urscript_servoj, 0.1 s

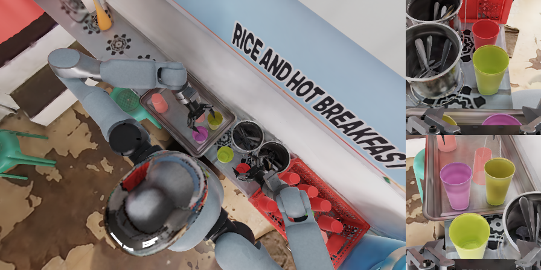R joints 51 4 -103 141 55 -31 -33, 243 -90 230, 10 67 -73, 99 -16 -2, 91. L joints 151 0 -104 -133 -44 30 53, 261 127 226, 0 -62 -78, -100 1 0, 99. Camera 67 -34 1142, 16 16 -98, 69 -73 -1
servoj([0.8930, 0.0633, -1.8005, 2.4628, 0.9613, -0.5496, -0.5695]) # right
rq_move(26) # right
servoj([2.6429, 0.0034, -1.8157, -2.3211, -0.7734, 0.5159, 0.9171]) # left
rq_move(7) # left

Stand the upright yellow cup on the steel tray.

servoj([0.9713, -0.2557, -1.6836, 2.4477, 0.7940, -0.6559, -0.9046]) # right
rq_move(24) # right
servoj([2.6089, 0.1191, -1.7571, -2.4176, -0.8865, 0.7027, 0.6785]) # left
rq_move(6) # left
